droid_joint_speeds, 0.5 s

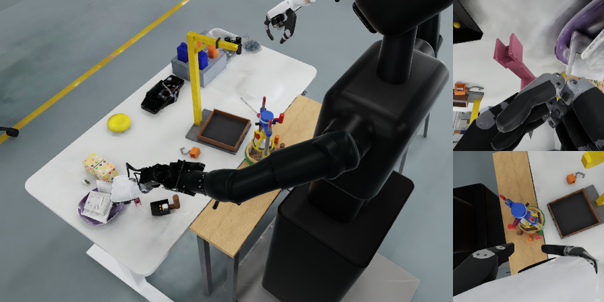R joints 150 -36 -39 101 1 13 -40, 378 -101 433, -12 48 -87, 98 -9 -19, 32, tips -15 118 192, -16 176 201, -26 128 150, -48 134 143, -69 139 137. L joints -52 33 -8 -39 52 11 18, 540 440 86, 48 -52 -70, 74 68 0, 19, tips 57 135 191, 60 177 200, 60 135 146, 80 139 136, 101 145 128. Camera -145 775 1143, 40 -48 -78, -77 -64 0

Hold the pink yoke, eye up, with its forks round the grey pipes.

[0.00, 0.00, 0.00, 0.00, 0.00, 0.00, 0.00, 0.62, 0.000, 0.000, 0.000, 0.000, 0.000, 0.000, 0.000, 0.000, 0.000, 0.000, 0.000, 0.000, 0.000, 0.000, 0.000, 0.07, 0.18, 0.00, -0.37, 0.08, 0.21, -0.13, 1.00, 0.000, 0.000, 0.000, 0.000, 0.000, 0.000, 0.000, 0.000, 0.000, 0.000, 0.000, 0.000, 0.000, 0.000, 0.000]
